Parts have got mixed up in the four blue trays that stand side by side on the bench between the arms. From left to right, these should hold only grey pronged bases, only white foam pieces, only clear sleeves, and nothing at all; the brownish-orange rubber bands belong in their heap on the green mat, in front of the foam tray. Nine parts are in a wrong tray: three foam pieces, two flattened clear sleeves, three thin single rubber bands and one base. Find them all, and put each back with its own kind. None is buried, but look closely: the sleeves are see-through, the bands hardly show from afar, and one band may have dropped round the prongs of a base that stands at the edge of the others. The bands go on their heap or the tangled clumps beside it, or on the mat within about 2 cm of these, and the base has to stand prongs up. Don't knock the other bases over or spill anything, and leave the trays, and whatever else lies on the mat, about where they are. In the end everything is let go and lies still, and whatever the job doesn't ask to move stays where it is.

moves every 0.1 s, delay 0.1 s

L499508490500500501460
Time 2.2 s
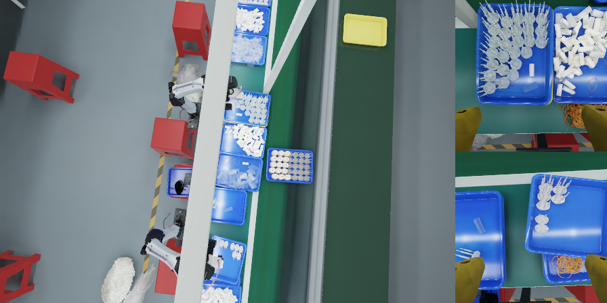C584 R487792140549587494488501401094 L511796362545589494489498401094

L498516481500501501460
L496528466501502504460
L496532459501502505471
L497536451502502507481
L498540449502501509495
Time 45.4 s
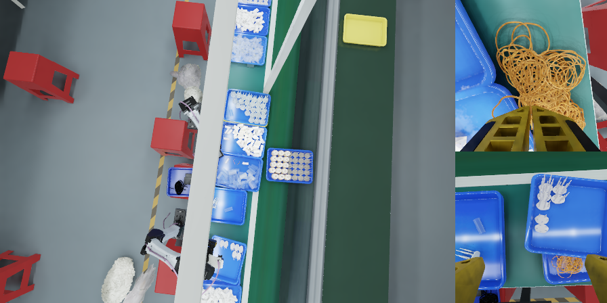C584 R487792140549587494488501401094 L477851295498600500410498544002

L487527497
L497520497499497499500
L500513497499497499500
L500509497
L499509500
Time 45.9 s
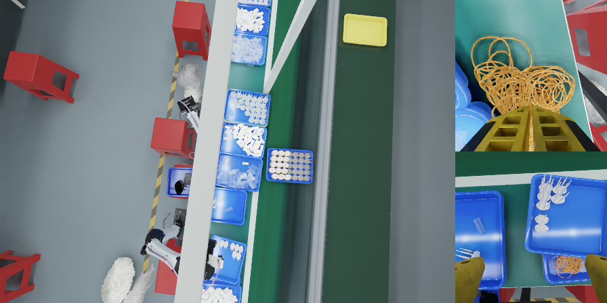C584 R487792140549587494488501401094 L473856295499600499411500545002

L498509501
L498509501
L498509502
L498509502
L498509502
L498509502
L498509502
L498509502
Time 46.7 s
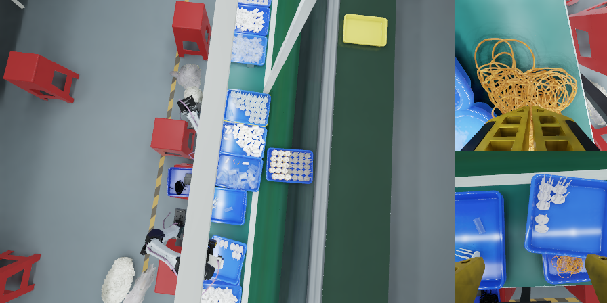C584 R487792140549587494488501401094 L473856294500600498410501544002

L498507502
L499505501
L500504501
L500504501
L500504501
L500504502
L500504502
L499503502
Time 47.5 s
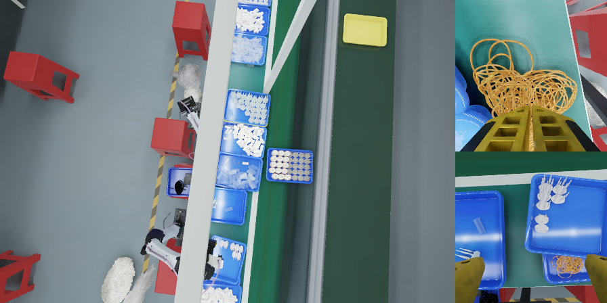C584 R487792140549587494488501401094 L473857294499600498410500544002

L500503502
L500502501
L500502501
L500502501
L500502501
L500502501501500500514
L500502501501500500513
L500501501501500500508
hold
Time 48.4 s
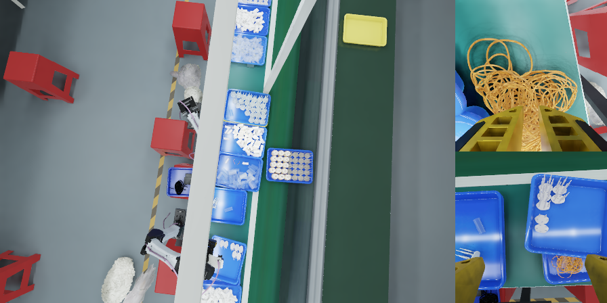C584 R487792140549587494488501401094 L473858295499600499410500544014

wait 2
L505492498
L510483494499501500500
L525479484496502501500
L538479474493504503500
L548487470491505505521
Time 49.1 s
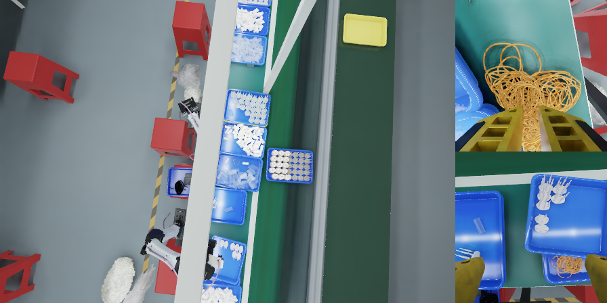C584 R487792140549587494488501401094 L476854291499600497410500544014

L549493469490507507521
L543497470490509507511
L538497471490509507500
L531497475492508506500
L526498479493507505500
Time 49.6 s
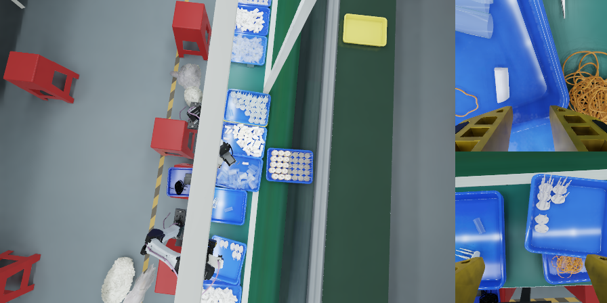C584 R487792140549587494488501401094 L496854279493599487412500547034

L518500486495506504500
L512503492497504503500
L506501497498503502500
L503499498498502502500
L503496499
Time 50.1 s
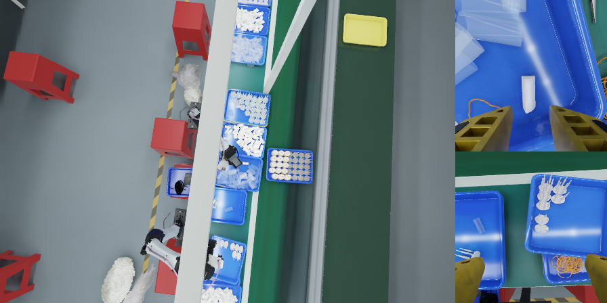C584 R487792140549587494488501401094 L502856274490598484414499551034

L503496499
L504496499
L504496499
L504496499
L504496499
L504496499
L504496499
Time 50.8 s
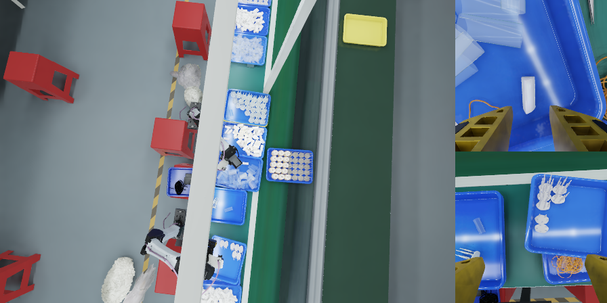C584 R487792140549587494488501401094 L502855274489598483414499551034

L502498500
hold
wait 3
L499510500
L499519500
L499527500500499500500
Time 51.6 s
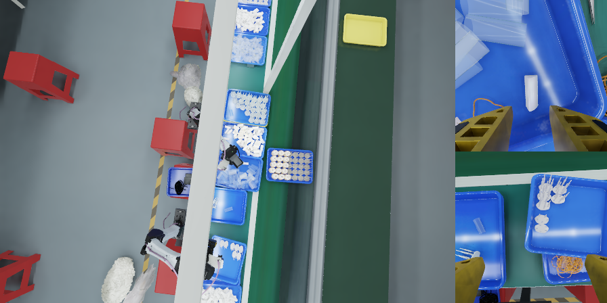C584 R487792140549587494488501401094 L503855274488598482414499552034

L499531501
L500528500
L501523498
L502520499
L501520500
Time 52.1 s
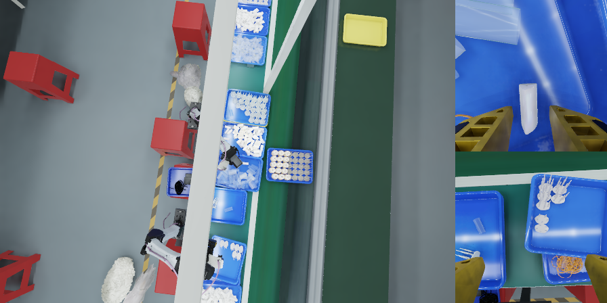C584 R487792140549587494488501401094 L502864274487598483414498552034

L501521503
L500523505
L500523506
L500523506
L500523506503499499500
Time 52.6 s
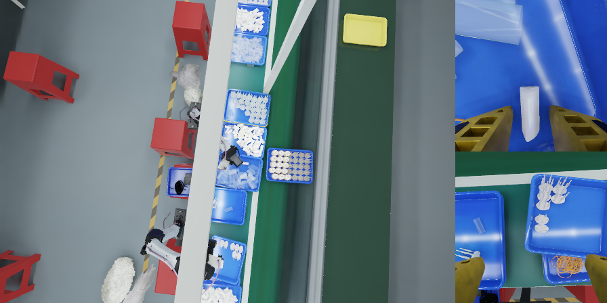C584 R487792140549587494488501401094 L502866274487597480414499551034

L500523506504500499500
L500523506504500499495
L500522506504499499495
L499522506504500499494
L498522507504500500494
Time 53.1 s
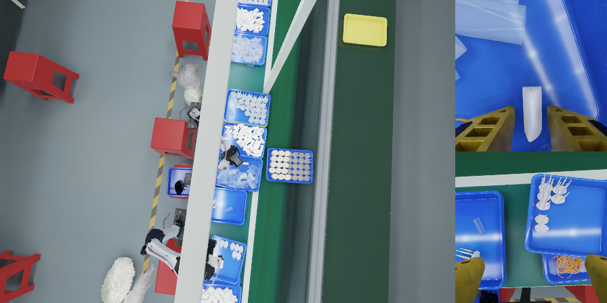C584 R487792140549587494488501401094 L503866274488597479414500551030

L498522507504500500494
L498523508505500500494
L498523508505500500494
L498522508505500499494
L498523509505500499494
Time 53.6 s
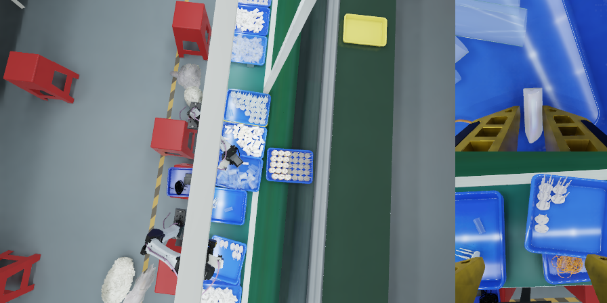C584 R487792140549587494488501401094 L503866273487597478414500551020

L499522509505500499494
L499523509505500499494
L499523509506500499500
L499523509506499499500
L499522509506500499500
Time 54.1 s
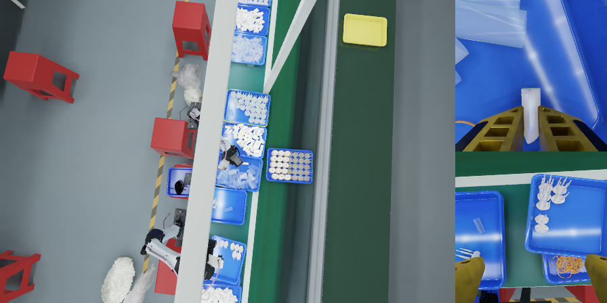C584 R487792140549587494488501401094 L503866273487597478414500551011

L499523509506500499500
L499522509506500499500
L499515509506500499500
L499508508506499499500
L498495508506500499500
L499482506505500498500
L500470504505499498500
L500460502503499498500
L500458502502499498500
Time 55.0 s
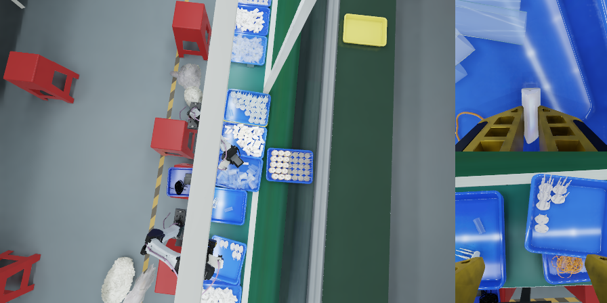C584 R487792140549587494488501401094 L503862274487597481414498551011

L497459504
L496469505
L496477505
L497483505501499497500
L498485503500499497500
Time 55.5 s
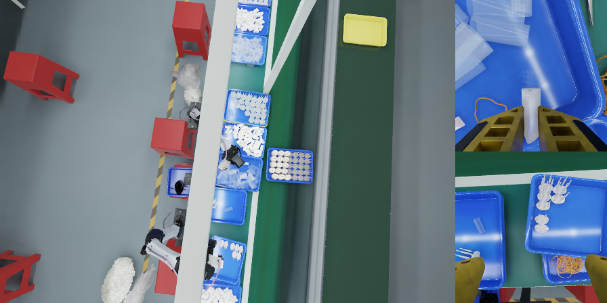C584 R487792140549587494488501401094 L503854274485597482414496551011

L500485501500499496500
L501485501499499496500
L501485500499499496500
L501485500499499495500
L501485500499499495500
L501485500499499495500
L501485500499499495500
L501485499499499495500
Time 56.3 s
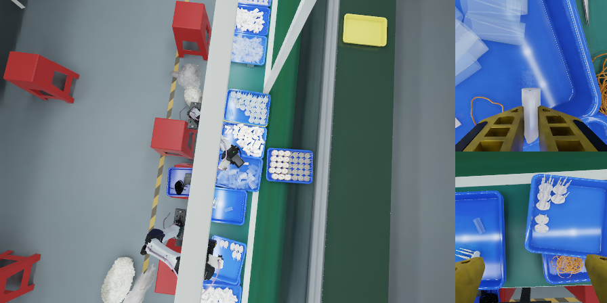C584 R487792140549587494488501401094 L503854274485597483414495551011

L500487499499500496500
L500492499
L500497500
hold
hold
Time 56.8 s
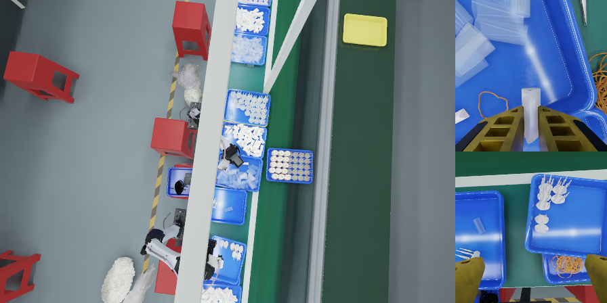C584 R487792140549587494488501401094 L503850274488598482414498551011

hold
hold
hold
hold
hold
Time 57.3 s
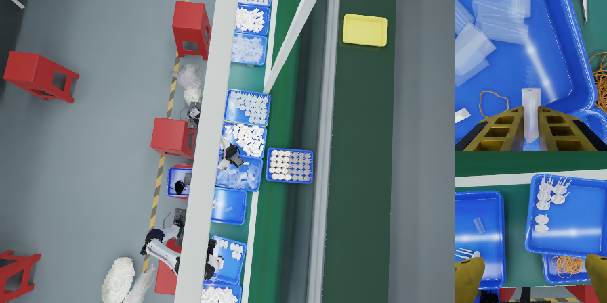C584 R487792140549587494488501401094 L503850274488598483414499551011

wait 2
L507499512
L514499523500502500500
L524500541500507500500
L531504557501512501500
L530517562501517502500
L525528558501521503500
L512540539501522503500
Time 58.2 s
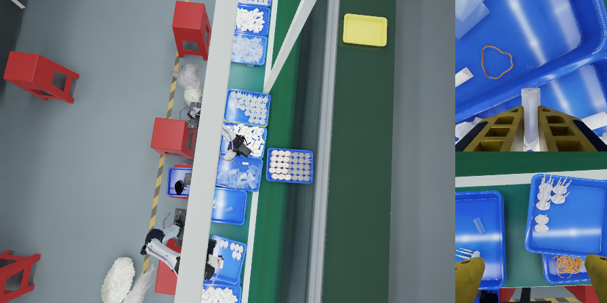C584 R487792140549587494488501401094 L515849290489598483417501556011

L506547522500520502500
L500549509500515502500
L498549504500511503500
L499538503501506503500
L499528502501504503500
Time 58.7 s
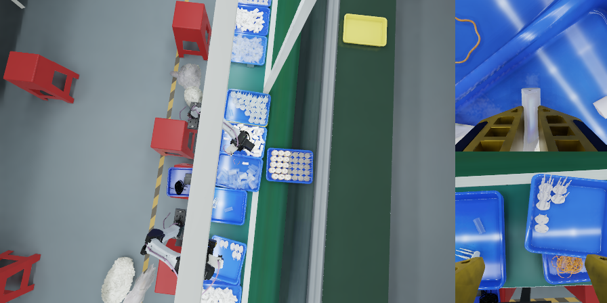C584 R487792140549587494488501401094 L518860298487598485428501569011

L498521503501502503518
L496519505501502504518
L495519505502501504510
L494519506502501505500
L494519506502501505500
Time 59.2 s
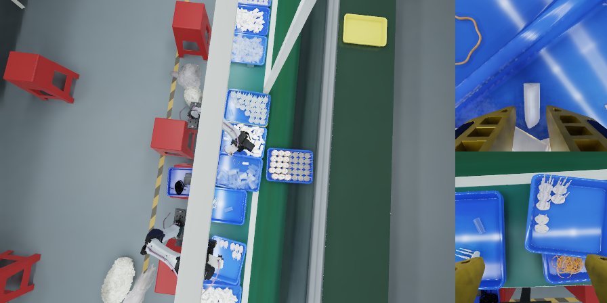C584 R487792140549587494488501401094 L519861297488598484429503570028

L494519506502501505500
L493519506502501505500
L494519506502501505500
L494519506502501505500
L493519506502501505500
L493519506502501505500
L493519506502501505500
L493519507502501505500
L493519507502501505500
L494517505502501505500
L496514503501501504500
L496513503501501504500
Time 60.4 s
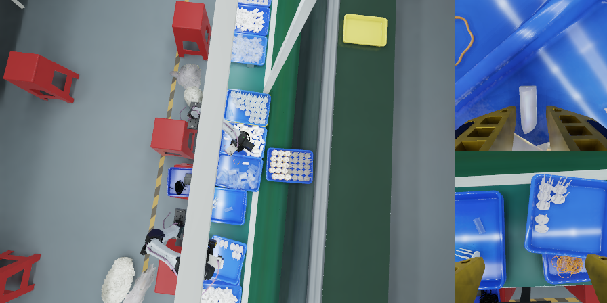C584 R487792140549587494488501401094 L518863298487598485429502571028

L496512503501501504500
L496512502501501504500
L496512502501501503500
L496512502501501503500
L496512503501501503500
L496512503501501503500
L496511504501501504500
L496512504501501504500
L496512504501501504500
L495512503501501504500
L495512503501500504500
L495512503501500504500
L495512503501500504500
L495512503501500504500
L496501502501495504500
L496489501500489504500
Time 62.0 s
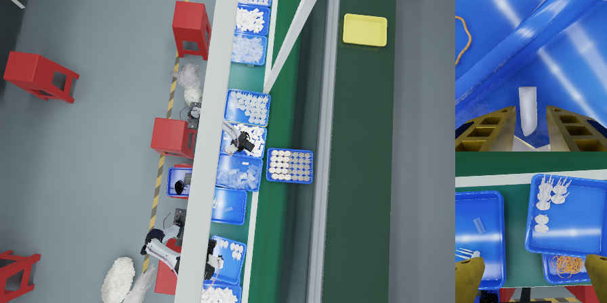C584 R487792140549587494488501401094 L518864298487598485430501571028

L499479497498477503500
L503472492496466502500
L508468486494459500500
L511466482493455498500
L513471479492453497500
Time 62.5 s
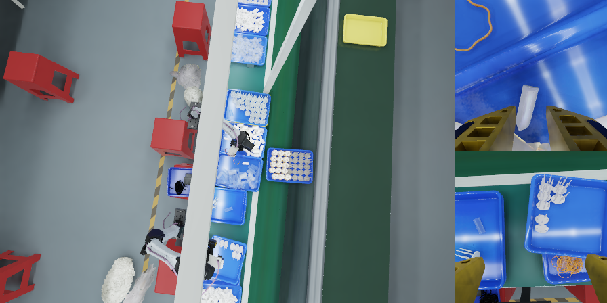C584 R487792140549587494488501401094 L518860297488598482412498547028

L514477478492452497500
L513482477492452496500
L514484476493453495500
L517484478494452493500
L520483479494451492500
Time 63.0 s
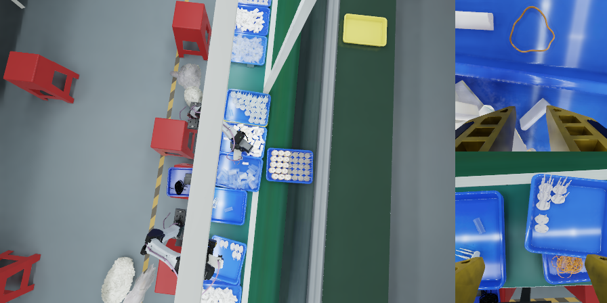C584 R487792140549587494488501401094 L521856290502597475400500494028

L521484480495451491500
L521484481495450490500
L522485481495450490500
L524485481496450489500
L527486479496450488500
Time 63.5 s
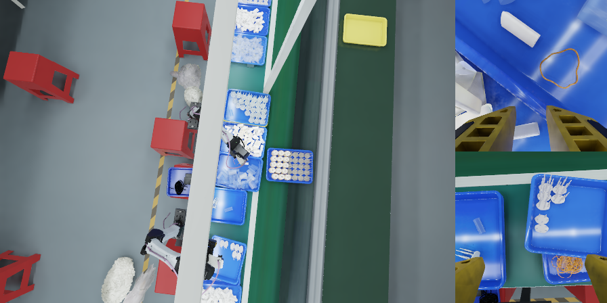C584 R487792140549587494488501401094 L524855283520596481418505443028

L527491479497450489500
L524496482499450490500
L521498485501449492500
L521498486502450492500
L520498486503451492500
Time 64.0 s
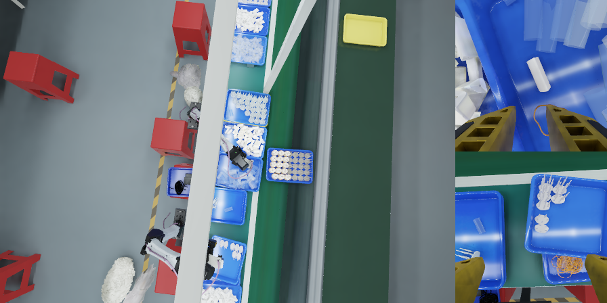C584 R487792140549587494488501401094 L531854272535593495462509408028

L514502493503464493500
L508505501504477495500
L502504510505487497500
L504499508504492497500
L506496504503495496500
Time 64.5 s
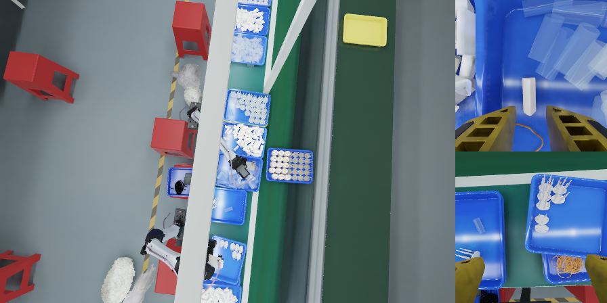C584 R487792140549587494488501401094 L535856268538592509494512401028

L506496502502497496500
L506497502502497496500
L506498503502498496500
L506498502502498496500
L506498502502498496500
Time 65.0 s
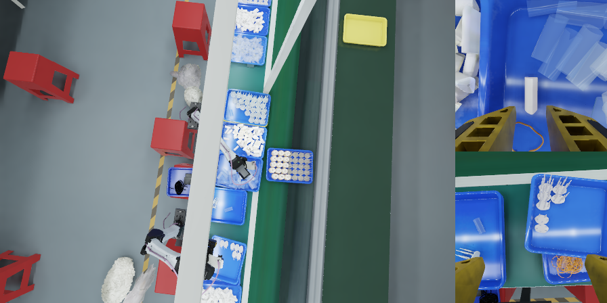C584 R487792140549587494488501401094 L535856268537592510496512401028

L507498502502498496500
L506498502502498496500
L507498502502498496500
L507498502502498495500
L507498501502498495500
L507498501502498495500
L507498501502498496500
L506498501502498496500
L506498501502498496500
L506498502502499496500
L506498501502499496500
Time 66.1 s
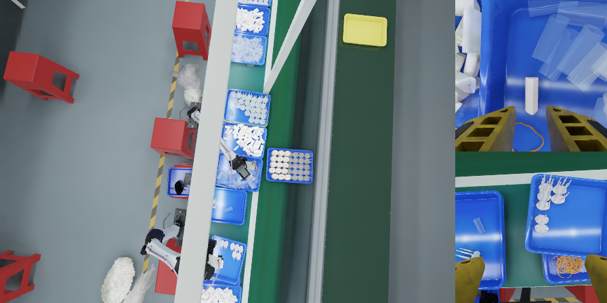C584 R487792140549587494488501401094 L535856268537592510496512401028

L506498501502499496500
L506498501502499496500
L506498501502499496500
L506498501502499496500
L506498501501499496500
L504498501501499497500
L502499500
L502499499
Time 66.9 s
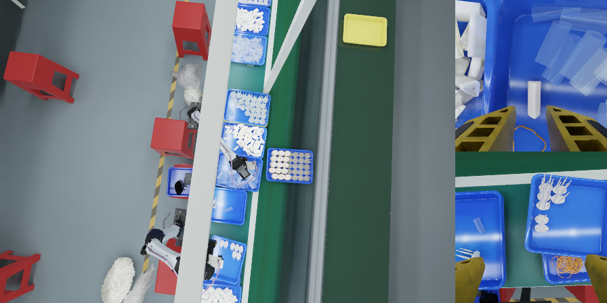C584 R487792140549587494488501401094 L536855269539591512497514401028

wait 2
L501508499
L501517499499498498500
L500525500
L500527501
L501521499
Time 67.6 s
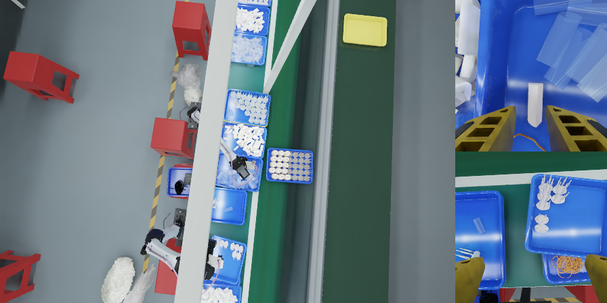C584 R487792140549587494488501401094 L536861270539591514499516401028

L503516497497499498500
L500515497498499498500
L497517497
L492523499
L488528499
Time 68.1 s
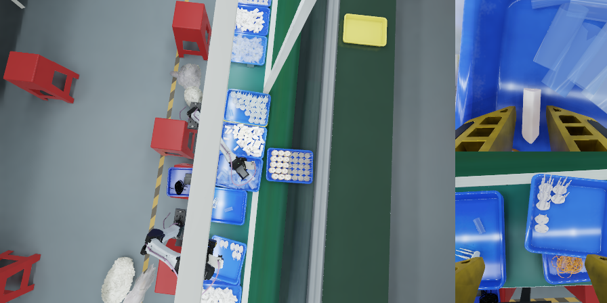C584 R487792140549587494488501401094 L537865269543589514500515401028

L488528499491504504500
L489527500484508506500
L489527499486508508500
L488526495490508510500
L487525496496506510495
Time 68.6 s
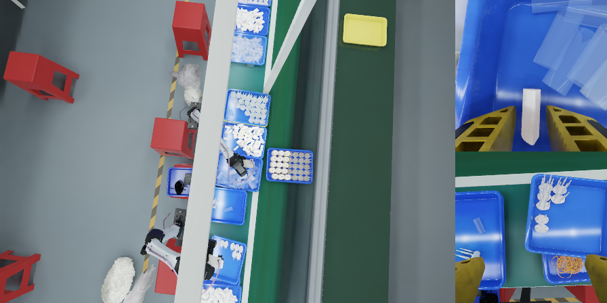C584 R487792140549587494488501401094 L537865269549587503499504400028

L486526499499505510495
L485526501500505510494
L485525503501505510494
L485525504501504510494
L485525505502504509494
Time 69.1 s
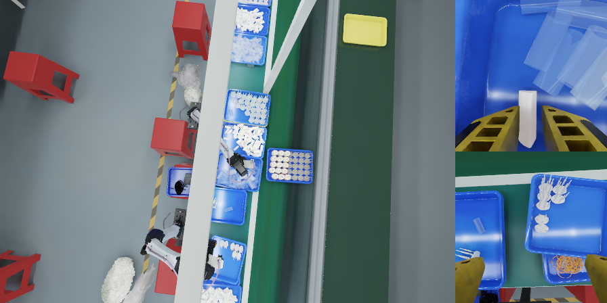C584 R487792140549587494488501401094 L537865267549587499497500400019

L485525505502504509494
L485525506502504509494
L485525506502503509500
L485525506502503510500
L485525507502503510500
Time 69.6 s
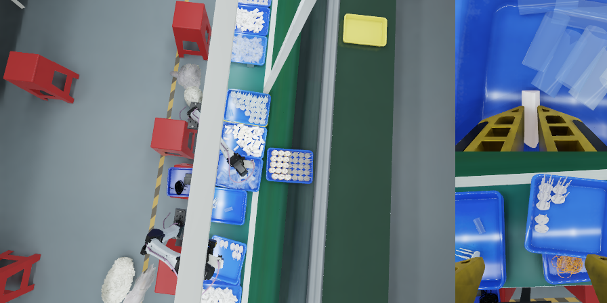C584 R487792140549587494488501401094 L537865267549587498496500400010

L485525507502503510500
L484525506502503510500
L485518506502503510500
L486510506502503510500
L488497506502503510500
L491484505501503509500
L495472505501502507500
L500462504500502504500
L502460504500502503500
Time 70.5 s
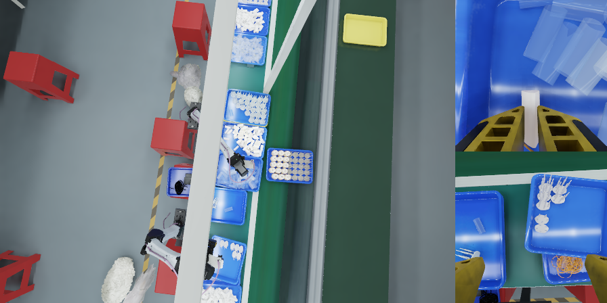C584 R487792140549587494488501401094 L535861267543590499495501400010

L501463506500502503500
L499475506500502503500
L497486506501501503500
L496494506500501503500
L498494503
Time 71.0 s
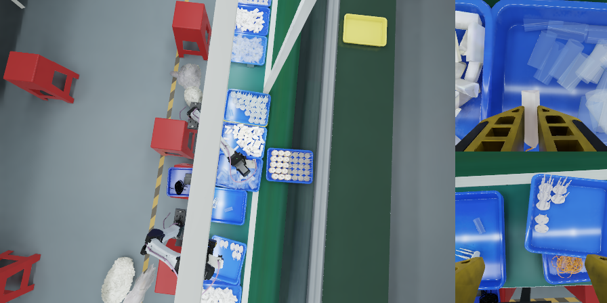C584 R487792140549587494488501401094 L536851267542591500495502400010

L500494501
L500494501
L500494501
L500494501
L500494501
L500494501
L500494501
L500494501
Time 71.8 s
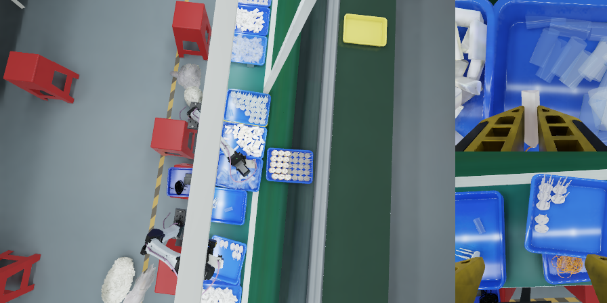C584 R487792140549587494488501401094 L536851268541591500495503400010

L501494501
L501494501
L500494500
L499493499
L499493499
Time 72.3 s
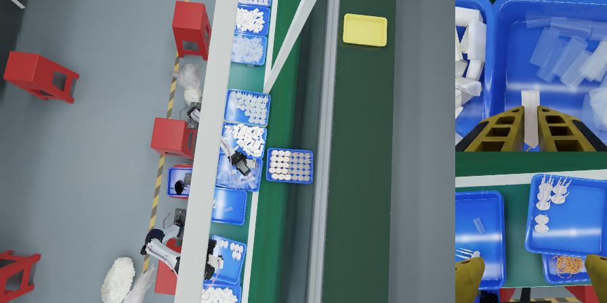C584 R487792140549587494488501401094 L536852268540592499494502400010

L500493500
L500493500
L499493500
L500493500
L500493500
L499493500
L500493500
L500493500
L491493510
L482493520499501500500
L469492534499501503500
L465486538497500503500
L460488544496500505500
L456494548496500507500
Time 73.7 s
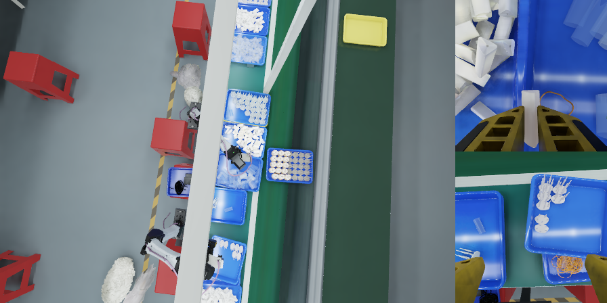C584 R487792140549587494488501401094 L524853282533594503494505400010

L457506545496500508500
L460514541496500508500
L471523528496501506500
L480528518496501504500
L492527505496501501500
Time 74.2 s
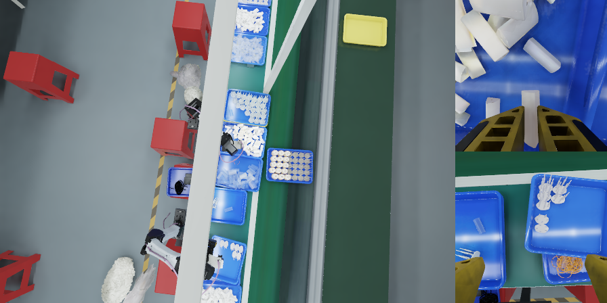C584 R487792140549587494488501401094 L507857302521598503495504400010

L499524498496501500500
L504513493496501498500
L504508494497501498500
L502507497499501500519
L499507500500501501519
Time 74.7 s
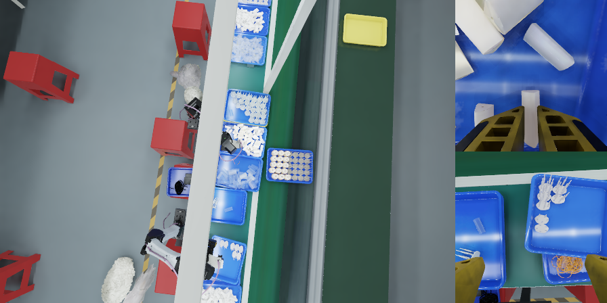C584 R487792140549587494488501401094 L506863302522598499494501400014

L498507501500500501510
L498507501
L498507502
L498506501
L498506502
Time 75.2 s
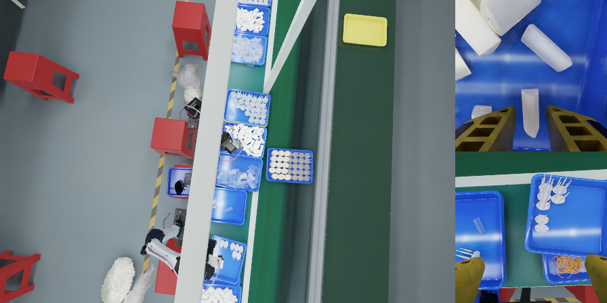C584 R487792140549587494488501401094 L506863302522598498494500400028

L498506502
L498506502
L498506502
L498506502
L498506502
L498505501
L499504501
L499503500
L499502500
L499502500
L499502500
L499502500
L499502500
hold
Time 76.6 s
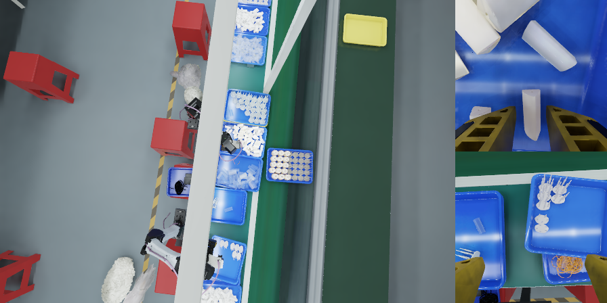C584 R487792140549587494488501401094 L506864302521598499494500400028

hold
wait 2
L501486498500505500500
L501473495500509500500
L506463481501521501500
L512456466500533500500
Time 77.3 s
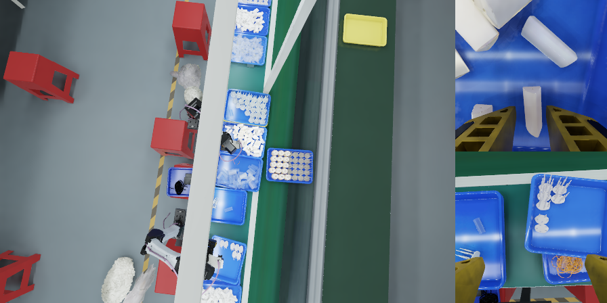C584 R487792140549587494488501401094 L505863302519598499490501401028

L516464455499542500500
L511482454502547502500
L506497455505550504500
L506500453505551504500
L507497454503545503500
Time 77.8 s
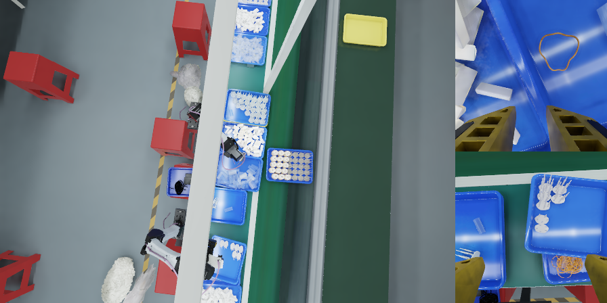C584 R487792140549587494488501401094 L514854284517598490445501416028

L507496457502539502500
L502499469501527502500
L499502478501517502500
L495502490501509502500
L496498493500505501500
